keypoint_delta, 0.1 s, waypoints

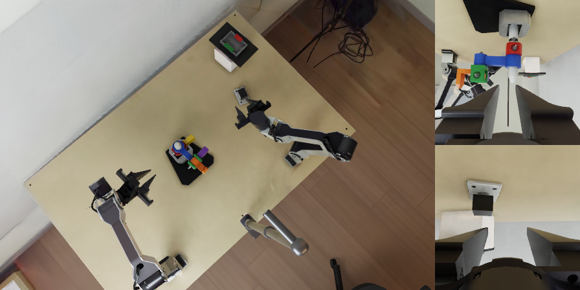R 105 1416 444, -51 50 70, -81 1 -59, 52. L -239 1284 138, 60 51 62, -72 1 69, 23. Camera 1495, 0 98 19, 100 0 0

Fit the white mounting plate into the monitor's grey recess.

R501518507533500507515500519 L500501499495499505502499499
